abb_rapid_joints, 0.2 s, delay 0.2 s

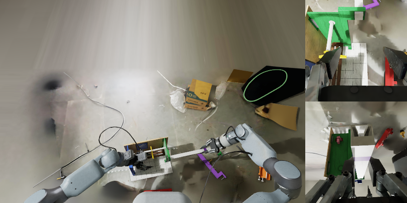R joints 10 34 -78 64 -138 -27 65, 433 -265 250, -14 69 -71, -98 -21 -1, 21. L joints 36 -31 26 -112 -30 28 34, 362 47 286, 14 -68 -72, -98 -22 1, 70. Camera 41 14 1564, 50 2 -87, 1 -100 -2
T_ROB_R: MoveAbsJ [9.8,33.6,-78.4,64.5,-138.1,-26.9,65.0], vmax, fine, tool0;
T_ROB_R: g_MoveTo 21.2;
T_ROB_L: MoveAbsJ [36.4,-30.8,25.8,-111.5,-29.8,27.8,34.5], vmax, fine, tool0;
T_ROB_L: g_MoveTo 70.0;

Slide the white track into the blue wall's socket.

T_ROB_R: MoveAbsJ [9.6,33.4,-78.5,66.8,-138.6,-25.0,63.3], vmax, fine, tool0;
T_ROB_R: g_MoveTo 0.0;
T_ROB_L: g_MoveTo 70.2;
